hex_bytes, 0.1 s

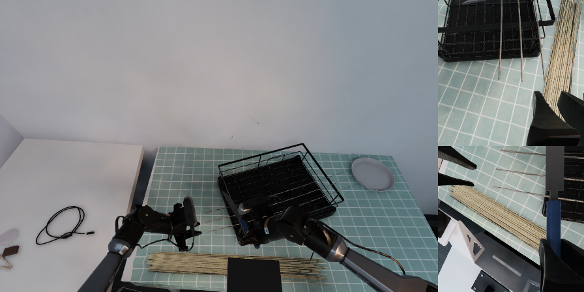R 99 707 228, -33 93 17, 87 23 43, 15. L -74 753 264, 62 76 16, 23 2 -97, 21. Camera 925, 0 77 63, 100 0 0

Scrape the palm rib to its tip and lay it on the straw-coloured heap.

80D80D7FB7FC8377F6FFF8008008007F6806800C7B
